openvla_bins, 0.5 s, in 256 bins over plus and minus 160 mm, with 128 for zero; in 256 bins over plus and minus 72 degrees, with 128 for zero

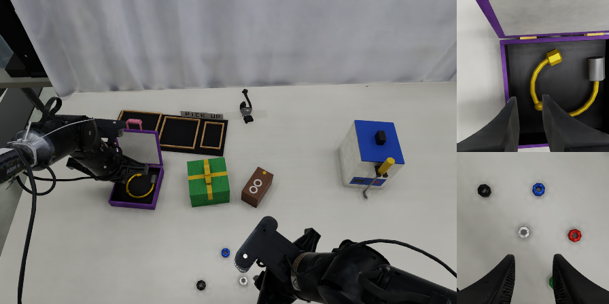R 64 204 504, -29 32 90, 63 -64 44, 29. L -248 56 681, 1 41 91, 100 7 -5, 15. Camera 655, 0 -56 -83

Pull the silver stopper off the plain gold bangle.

128 128 128 128 128 128 72 128 135 144 127 127 126 36
